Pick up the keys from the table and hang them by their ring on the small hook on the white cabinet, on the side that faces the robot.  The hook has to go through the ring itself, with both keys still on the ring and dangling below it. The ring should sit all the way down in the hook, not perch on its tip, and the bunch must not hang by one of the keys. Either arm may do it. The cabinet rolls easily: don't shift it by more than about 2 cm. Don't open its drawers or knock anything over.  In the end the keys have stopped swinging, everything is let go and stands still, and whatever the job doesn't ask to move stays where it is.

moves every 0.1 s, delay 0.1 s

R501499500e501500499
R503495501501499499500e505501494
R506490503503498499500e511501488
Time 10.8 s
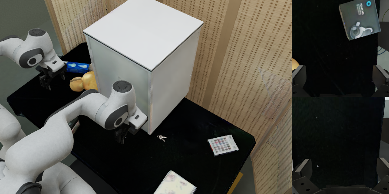C552 R479764404501600496439498421085e405677313 L382765480499600499437498422085e307679390

R511485504504497498500e519503480
R515480505506497497500e528504473
R518478506507496497500e536507467
R521478506508496498500e544509464
R523482507509496499500e552512463
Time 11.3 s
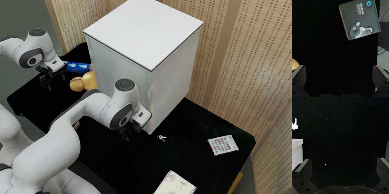C552 R485758406503600502443504418085e413678307 L382765480499600499437498422085e307679390

R526487508509497500500e559515465
R528496510508497501500e566518469
R529505512507497502500e572520475
R530516515505496503500e577522483
R529527518503496504500e579525491
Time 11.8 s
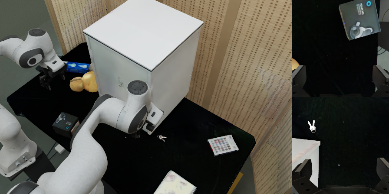C552 R497756408503599512447512416085e435683298 L382765480499600499437498422085e307679390

R526537520501497505500e579527499
R523546521499497506500e576528506
R518552521498497505500e572529512
R514556520497496505500e566529516
R510556519496496504500e559529518
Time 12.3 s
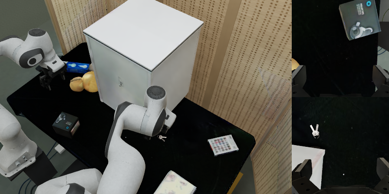C552 R508773414498600510450507414085e461690299 L382765480499600499437498422085e307679390

R507553516496497504500e551528518
R504546514496497503500e543525517
R503537512497498502500e534522513
R502525509e524518508
R501513507e515514502
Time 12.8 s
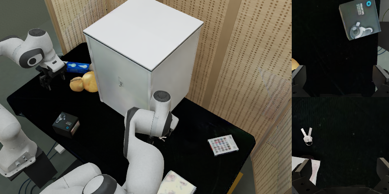C552 R510792419494600501454498411085e477696307 L382765480499600499437498422085e307679390

R501505505
R502501504
R502501504
R501501504
R499502503
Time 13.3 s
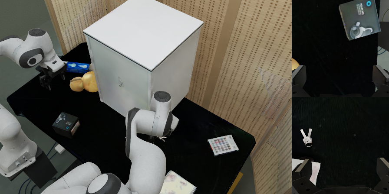C552 R511793419494600502454499411085e479698308 L382765480499600499437498422085e307679390

R499502503
R499502501
R499501500
hold
hold
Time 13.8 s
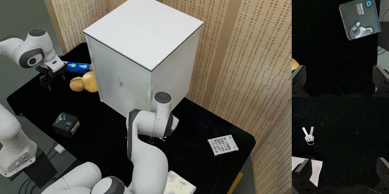C552 R510794420493600504454500411085e481700307 L382765480499600499437498422085e307679390

R501499498
hold
hold
hold
hold
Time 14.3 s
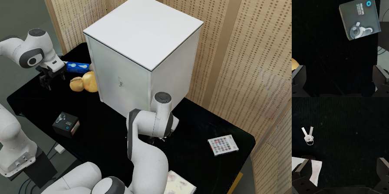C552 R510794420493600503454499411085e481700307 L382765480499600499437498422085e307679390

R504512506500500499460
R506523511500500499460
R506525513500500500460
R506527515500500500471
R507524514500500500486
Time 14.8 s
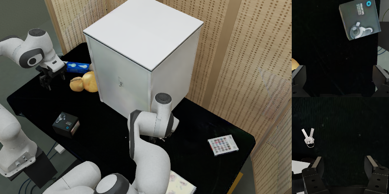C552 R511799422493600502454499411048e484701310 L382765480499600499437498422085e307679390

R508521513
R508517511
R508514509
R507511508
R506510507
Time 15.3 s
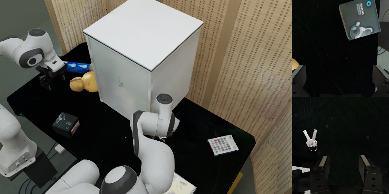C552 R512806425492600501455497411040e488703316 L382765480499600499437498422085e307679390

R506509507
R505509507
R505509507
R504507506
R504505505
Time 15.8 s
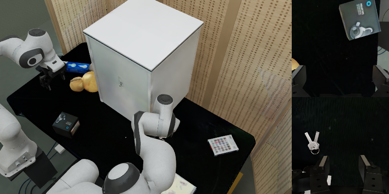C552 R514810427493600500455497411040e489704318 L382765480499600499437498422085e307679390

R503503504
R503502504503501500500
R503501504503501500500
R503501504503501500500
R502501502
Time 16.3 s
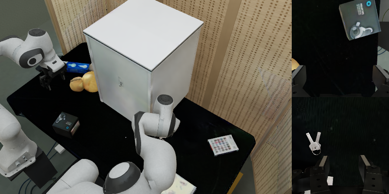C552 R514810428493600501454498411040e490704319 L382765480499600499437498422085e307679390

hold
hold
hold
hold
hold
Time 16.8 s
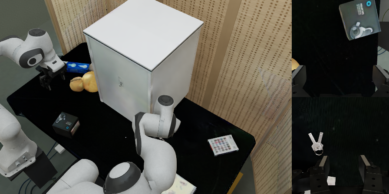C552 R514811428493600503454499411040e490705319 L382765480499600499437498422085e307679390

R505507507
R510514515501499501500
R513525523
R513530528500498502500
R510530529500498502500
R507523525500498502500
